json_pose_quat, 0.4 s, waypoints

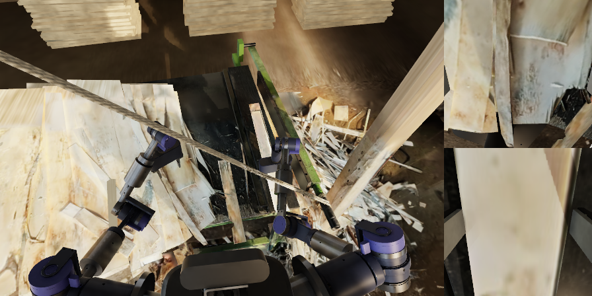R 561 -307 889, 1 -9 -100, 5 -99 9, 73. L 545 215 1072, 0 0 -100, 49 -87 0, 90. Camera -105 6 2148, 57 -4 -82, -9 -100 -2
{"right": {"position": [0.561, -0.307, 0.889], "rotation": [0.044, 0.999, 0.024, 0.005], "gripper": 0.073}, "left": {"position": [0.545, 0.215, 1.072], "rotation": [0.000, -0.968, -0.251, -0.001], "gripper": 0.090}}

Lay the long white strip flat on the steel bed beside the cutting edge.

{"right": {"position": [0.562, -0.309, 0.886], "rotation": [0.044, 0.999, 0.024, 0.006], "gripper": 0.038}, "left": {"position": [0.546, 0.215, 1.072]}}
